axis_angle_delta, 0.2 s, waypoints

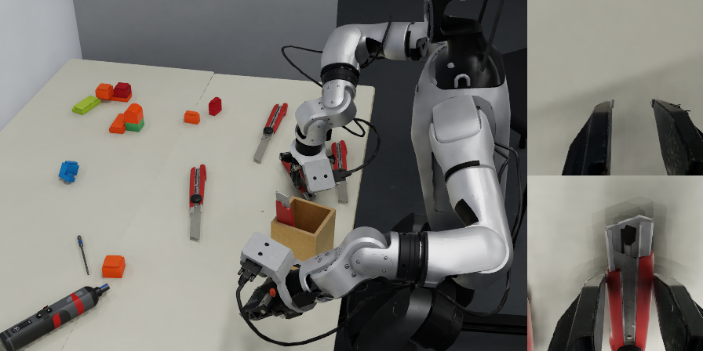R 244 -69 14, 7 -21 -97, 89 46 -3, 26. L 259 322 75, 71 -18 -68, -24 -97 1, 23. Camera 87 1010 819, 17 -79 -59, -98 -21 0

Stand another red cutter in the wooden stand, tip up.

right position: 0.2 0.1 0.2; rotation: 0.16 -0.66 0.74 0.7; gripper: 0.9
left position: 0.0 0.0 0.0; gripper: 2.4
